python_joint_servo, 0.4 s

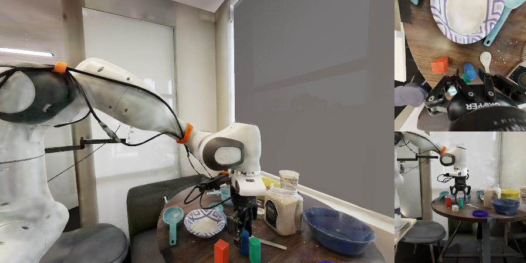R joints -13 1 1 -121 -1 122 61, 529 -113 44, -1 0 -100, 95 32 -1, 58. Camera 216 -460 400, 43 90 -7, 90 -44 -2
arm.servo_j([-0.225, 0.024, 0.016, -2.117, -0.019, 2.126, 1.060])
arm.gripper.move(0.058)

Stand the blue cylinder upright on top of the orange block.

arm.servo_j([-0.224, 0.034, 0.015, -2.126, -0.022, 2.161, 1.058])
